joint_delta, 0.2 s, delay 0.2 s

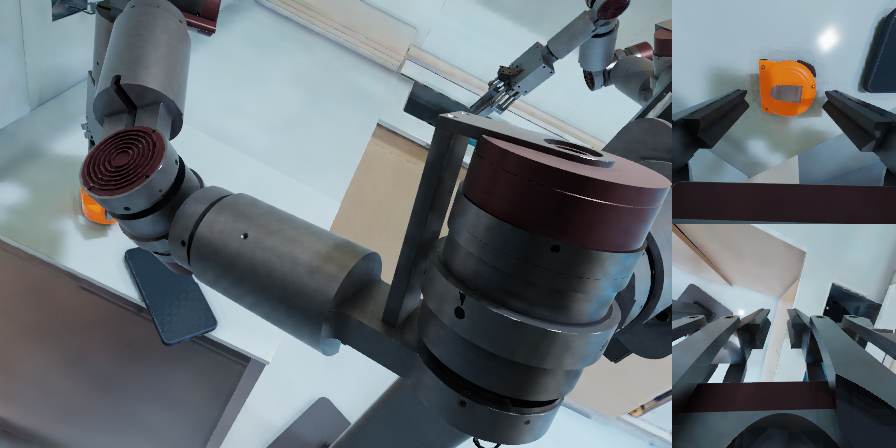R joints 139 -22 -92 -122 88 126 13, 317 -471 142, 30 0 -95, 63 -75 20, 20. L joints 21 71 -41 -52 -54 96 67, 535 365 35, 7 0 -100, -96 27 -7, 82. Camera 42 669 621, 28 -69 -66, -70 -62 35

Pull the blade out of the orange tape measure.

R522523468494522476515498 L498507504525497490516500
